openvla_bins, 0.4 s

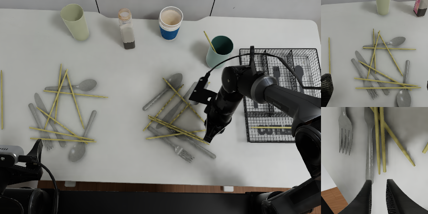R 144 70 794, -14 61 78, 47 -65 59, 14. L -309 79 579, 0 -59 81, 100 5 4, 100. Camera 845, 2 -33 -94

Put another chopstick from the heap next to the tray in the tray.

119 129 128 127 123 119 36 128 128 128 128 128 128 255
